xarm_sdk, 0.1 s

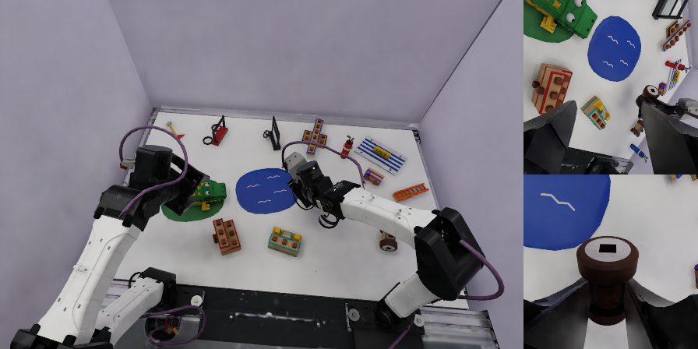R 340 -88 110, 69 14 -71, 55 -74 39, 31. L 240 230 244, 69 -12 -72, 58 -49 64, 73. Camera -135 50 882, 56 2 -83, 7 -100 3
right.set_servo_cartesian([339.6, -88.0, 110.1, 151.6, -35.7, 54.4])
right.set_gripper_position(291)
left.set_servo_cartesian([239.7, 230.1, 243.6, 138.1, -15.4, 63.3])
left.set_gripper_position(686)

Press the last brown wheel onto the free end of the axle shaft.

right.set_servo_cartesian([318.4, -103.6, 94.9, 164.8, -29.5, 37.6])
right.set_gripper_position(0)
left.set_servo_cartesian([241.3, 230.4, 243.9, 137.9, -15.4, 63.6])
left.set_gripper_position(690)
